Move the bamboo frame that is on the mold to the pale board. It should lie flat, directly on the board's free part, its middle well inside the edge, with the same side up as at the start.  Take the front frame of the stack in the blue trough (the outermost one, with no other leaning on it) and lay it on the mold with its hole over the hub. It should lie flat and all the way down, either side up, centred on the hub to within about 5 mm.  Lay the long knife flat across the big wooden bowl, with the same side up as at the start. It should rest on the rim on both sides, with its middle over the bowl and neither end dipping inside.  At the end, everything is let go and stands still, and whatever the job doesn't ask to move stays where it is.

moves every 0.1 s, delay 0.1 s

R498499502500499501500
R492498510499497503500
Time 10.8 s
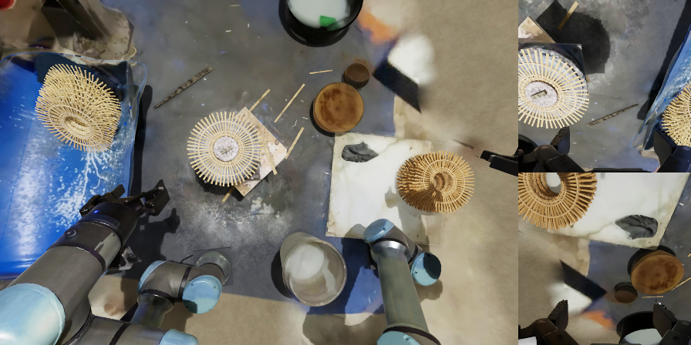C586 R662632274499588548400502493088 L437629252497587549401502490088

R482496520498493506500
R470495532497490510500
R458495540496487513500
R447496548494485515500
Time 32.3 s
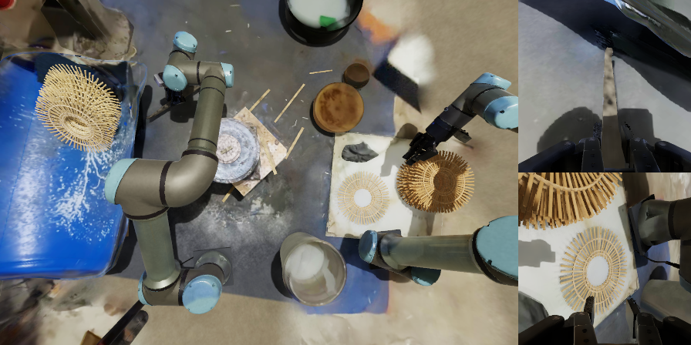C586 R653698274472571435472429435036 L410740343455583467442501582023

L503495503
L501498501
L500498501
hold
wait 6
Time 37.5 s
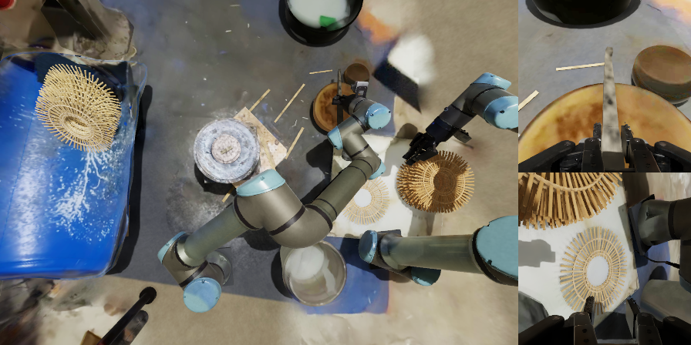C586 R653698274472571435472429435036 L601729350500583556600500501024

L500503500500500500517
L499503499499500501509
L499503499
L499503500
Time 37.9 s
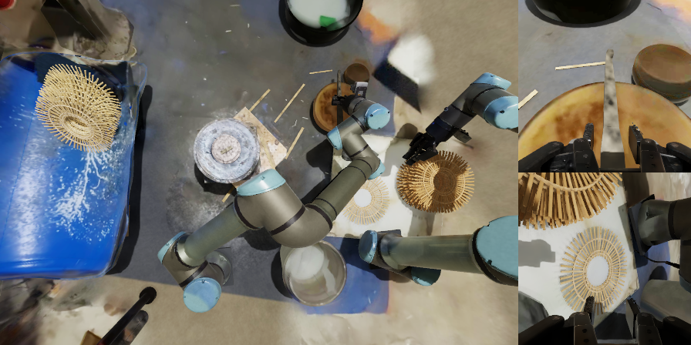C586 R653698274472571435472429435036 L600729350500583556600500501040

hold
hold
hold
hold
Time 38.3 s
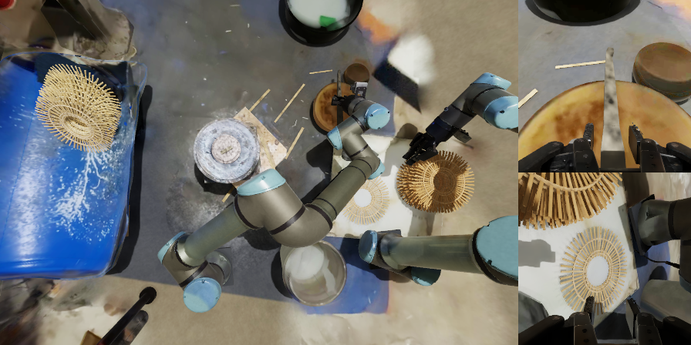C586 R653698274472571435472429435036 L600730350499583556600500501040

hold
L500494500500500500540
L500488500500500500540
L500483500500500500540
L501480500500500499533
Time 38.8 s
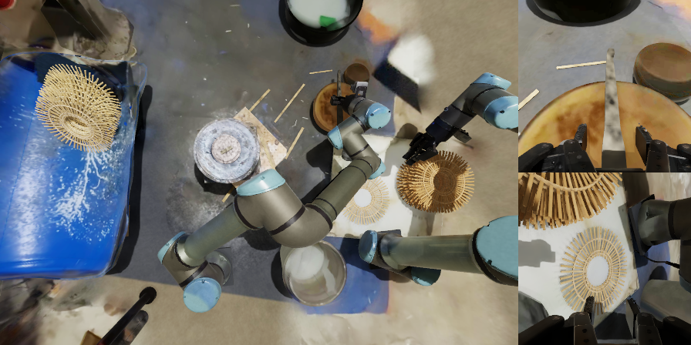C586 R653698274472571435472429435036 L600728350499583555600501501061

L501480500500500499520
L501480500501500499508
L500486501
L500492501
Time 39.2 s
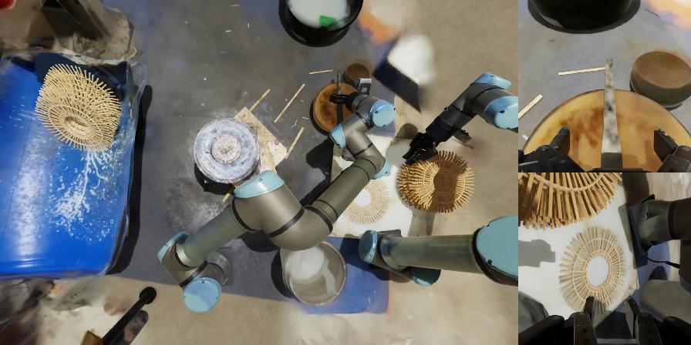C586 R653698274472571435472429435036 L600722350500583556600500501088

L500498500
L500498500
L500498500
L500498500
L500498500
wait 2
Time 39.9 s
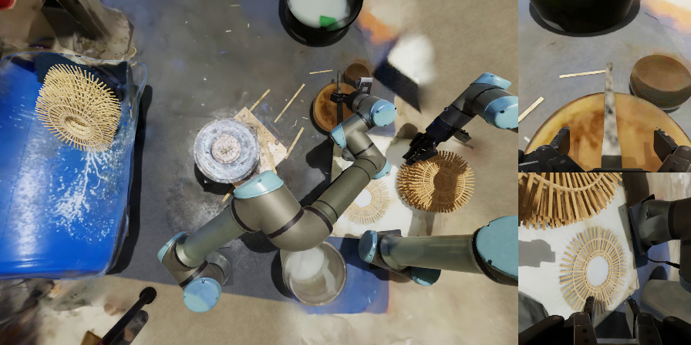C586 R653698274472571435472429435036 L600721350500583556600500501088

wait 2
L493498503499498500500
L472494513497494497500
L440487526495489494500
L406479537493483490500
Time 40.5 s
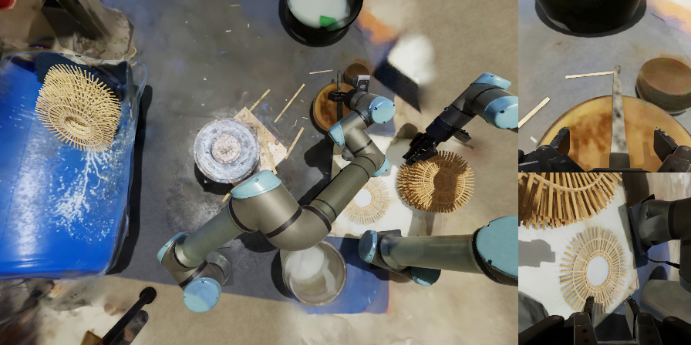C586 R653698274472571435472429435036 L595720352499584554600498505088

L377474540492478487500
L352468536490473484500
L399479521494482489500
L388475513493480487500
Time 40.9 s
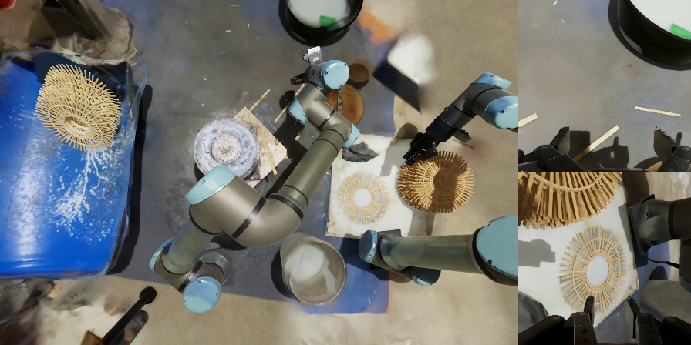C586 R653698274472571435472429435036 L551710365499589545593484532088

L366472505493476484500
L379474503493478486500
L379473491494477485500
L365469476494473482500
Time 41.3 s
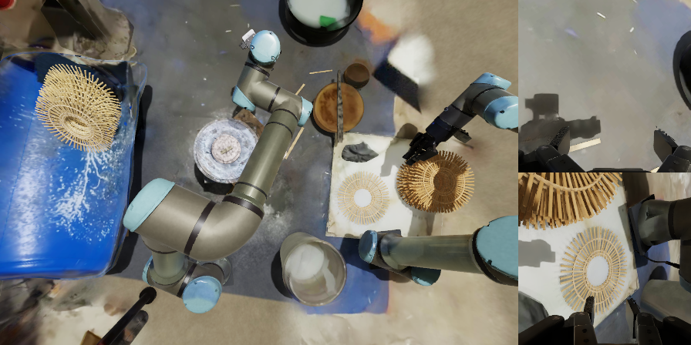C586 R653698274472571435472429435036 L509701367504592539578473556088

L378473478495476484500
L389472467496476484500
L384471454496474482500
L395474457497476485500
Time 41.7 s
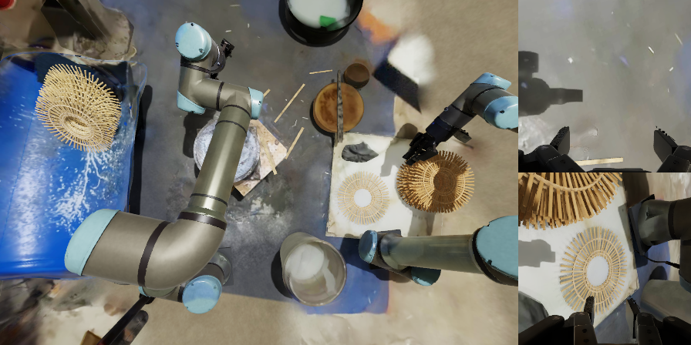C586 R653698274472571435472429435036 L466691357512593536550464578088

L410475451498478485500
L412474443498477484500
L389466421498470479500
L414471427499474482500
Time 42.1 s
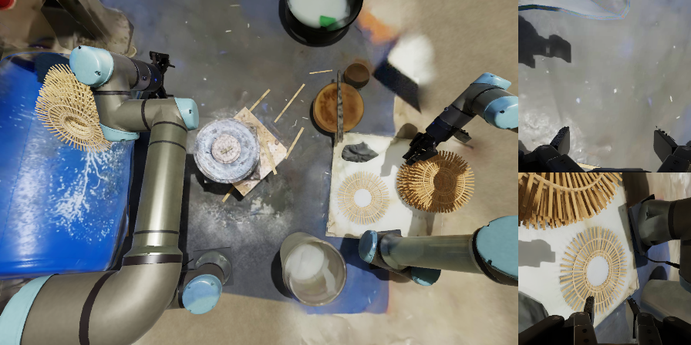C586 R653698274472571435472429435036 L428680336520590538514459590088

L434478436500479485500
L454483451500484488500
L473490469500490493500
L489496487500495497500
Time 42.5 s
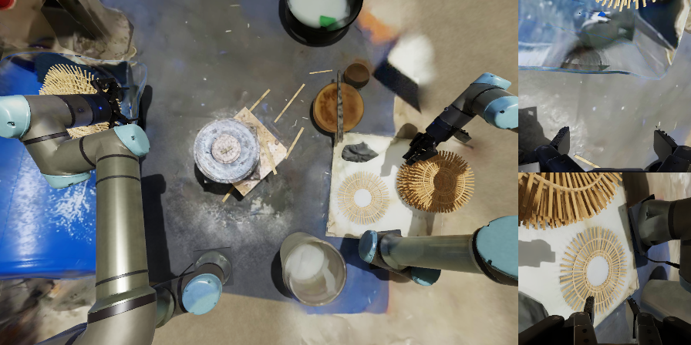C586 R653698274472571435472429435036 L406673316525587543486459590088

L498500496
hold
hold
hold
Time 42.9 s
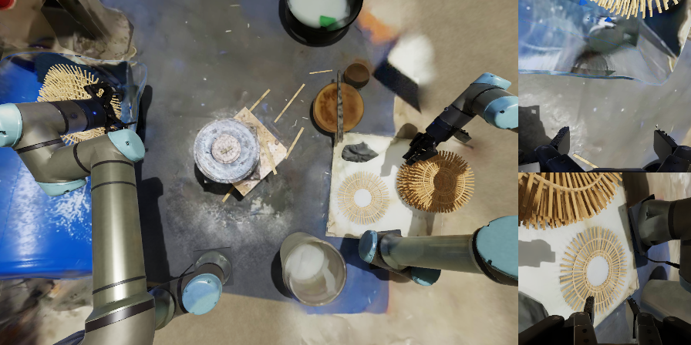C586 R653698274472571435472429435036 L404672312525586544481459589088

hold
L495502501500498498500
L481507503500492495500
L459514506500483491500
L438521506501474486500
L421527502502467482500
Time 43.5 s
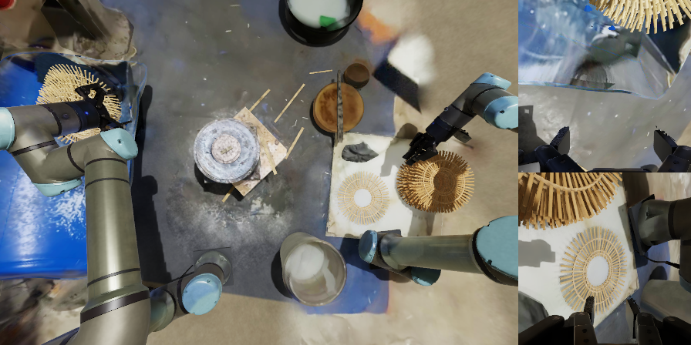C586 R653698274472571435472429435036 L398674313526585547471460587088

L409533494502463479500
L402536486502462478500
L400538477503462477500
L404538469504464477500
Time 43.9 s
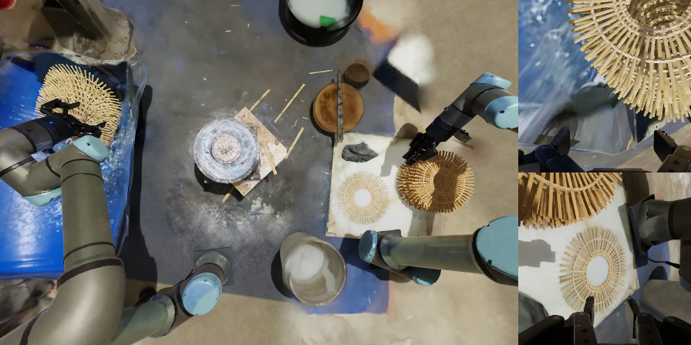C586 R653698274472571435472429435036 L367685312522577560428471564088

L414536464505467478500
L428531464505473481500
L445525469504479485500
L465516479502487490500
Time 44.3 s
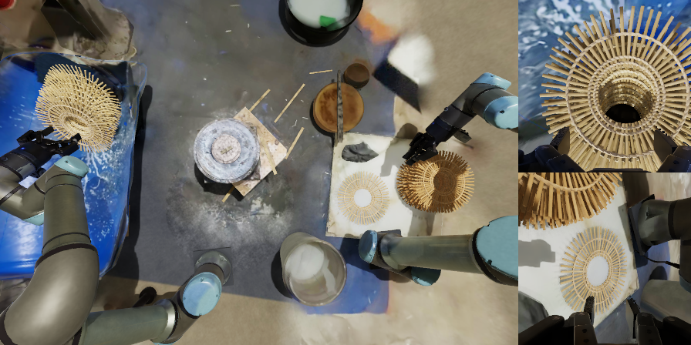C586 R653698274472571435472429435036 L335698299514568572404492526088

L484508490501494496500
L496502498
hold
hold
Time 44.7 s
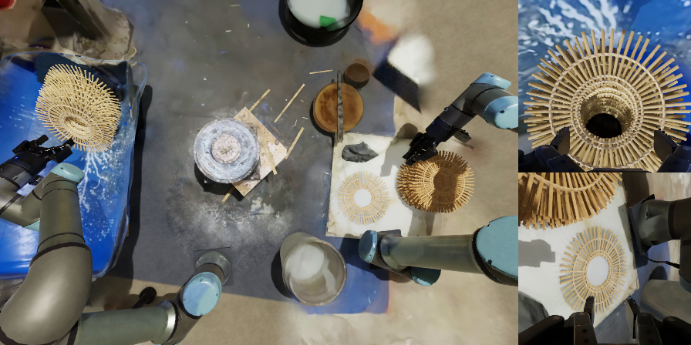C586 R653698274472571435472429435036 L326701294511565575401500515088

hold
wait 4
L501504504500500500460
L502507508500500500460
L502510511500500500460
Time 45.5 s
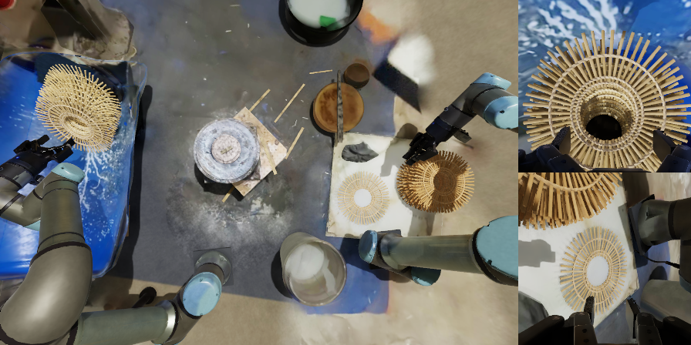C586 R653698274472571435472429435036 L327702295511566575401500515078

L502509511500500500477
L502509511500500500492
L502508511
L501508511
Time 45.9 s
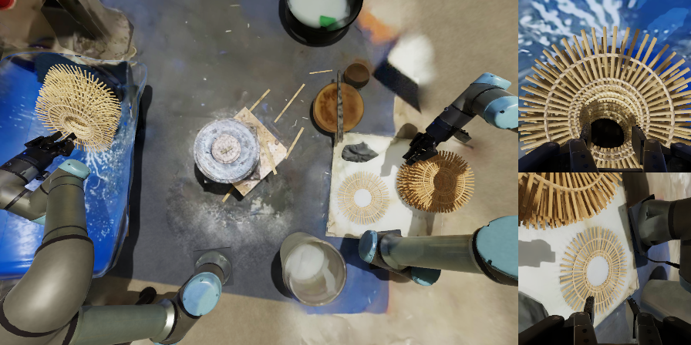C586 R653698274472571435472429435036 L328706298511566574401500515046

L502509511
L502509512
L502509512
L501508512
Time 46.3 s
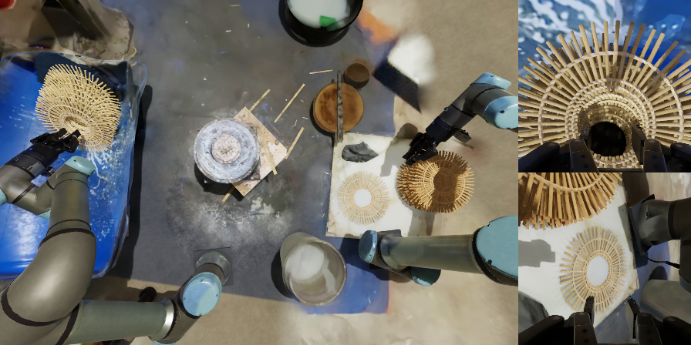C586 R653698274472571435472429435036 L328710302511566574401500515046

L501509511
L502509511
L502509511
L501507511
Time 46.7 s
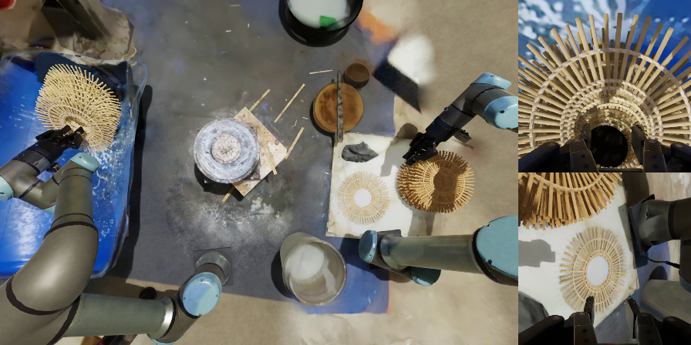C586 R653698274472571435472429435036 L329714306511566574401500515046

L500506510
L500505508
L501504506
L501503505
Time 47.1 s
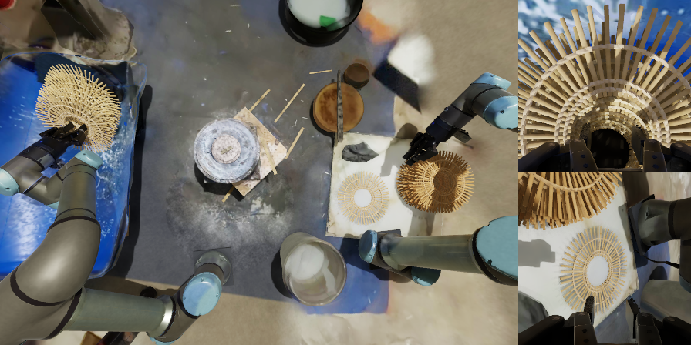C586 R653698274472571435472429435036 L329716309511566574401500515046

L500502505
L500501504500500500540
L499500502500500500540
L500499501500500500540
